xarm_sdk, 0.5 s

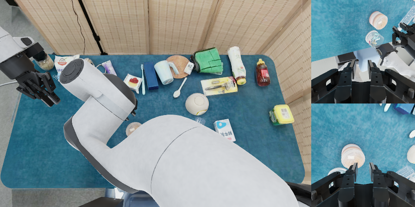R 437 125 192, 2 -26 -97, 59 -78 22, 24. L 425 361 317, -44 -48 -76, 19 -88 44, 24. Camera 236 2 844, 37 3 -93, 10 -100 0
right.set_servo_cartesian([437.3, 125.1, 192.0, 167.2, 7.6, 35.6])
right.set_gripper_position(240)
left.set_servo_cartesian([425.0, 360.9, 317.1, 149.7, 28.4, -3.3])
left.set_gripper_position(241)

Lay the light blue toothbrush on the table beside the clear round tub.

right.set_servo_cartesian([504.4, 113.7, 176.3, 169.9, 1.3, 27.9])
right.set_gripper_position(237)
left.set_gripper_position(235)
